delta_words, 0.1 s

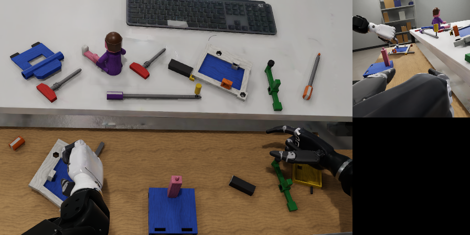R 327 724 469, -100 2 5, 5 15 99, 56, tips -22 81 169, -24 151 176, -27 102 120, -46 104 116, -64 103 111. L -117 758 374, -60 76 27, 39 -1 92, 32, tips -6 89 165, -5 141 176, 7 99 122, 26 105 118, 44 109 116. Camera 713, 12 81 58, 99 -14 0

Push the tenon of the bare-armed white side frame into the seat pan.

R right 0 tipaway 0 open 4t500500500i500499500 L left 5 down 4 near 3 ccw 2 tipleft 1 open 6t500500500i500499500
